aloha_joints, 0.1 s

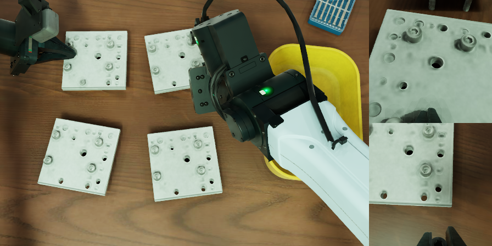R joints 30 103 73 -28 8 14, 408 -57 123, 50 14 -85, 22 -97 -3, 9. L joints 9 150 125 -75 55 98, 483 206 48, 6 -80 -59, -99 -11 6, 0. Camera 142 4 712, 30 -2 -95, 0 -100 2
[0.163, 2.616, 2.181, -1.300, 0.952, 1.714, 0.00, 0.525, 1.791, 1.281, -0.487, 0.140, 0.249, 0.09]

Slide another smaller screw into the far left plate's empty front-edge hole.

[0.162, 2.633, 2.172, -1.299, 0.906, 1.714, 0.00, 0.590, 1.804, 1.268, -0.343, 0.153, 0.192, 0.03]
